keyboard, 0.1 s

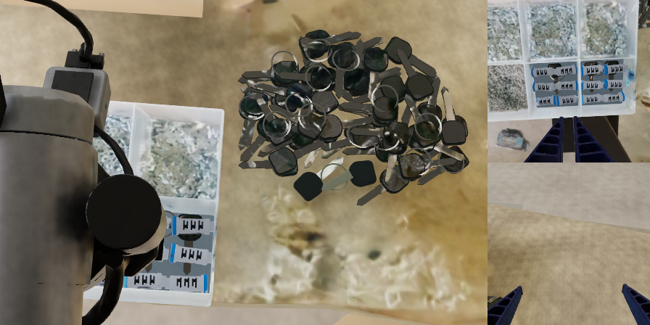R 345 708 373, -17 57 81, 98 -1 21, 103. L -75 740 144, 3 98 19, 100 -1 -7, 13. Camera 854, 6 96 27, 100 -6 0

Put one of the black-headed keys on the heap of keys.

L> d2 f1 s1 x1
